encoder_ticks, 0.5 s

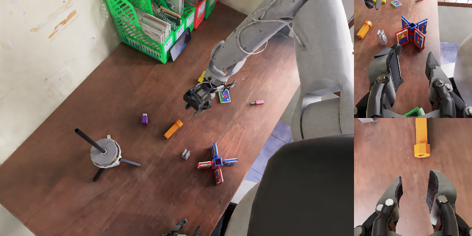R joints 43 -28 -104 -96 -36 -19 -33, 294 -367 66, 27 61 -74, 91 -42 -2, 35. L joints 58 -30 -19 -116 65 -37 16, 178 14 184, -17 -96 -22, -99 17 2, 31. Camera 229 -14 903, 12 -34 -93, -94 -34 0
2542,1725,862,960,1640,1837,1669,35,2707,1704,1832,728,2786,1625,2226,31

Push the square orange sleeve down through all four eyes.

2555,1709,868,964,1644,1823,1684,37,2707,1704,1832,728,2786,1625,2226,32
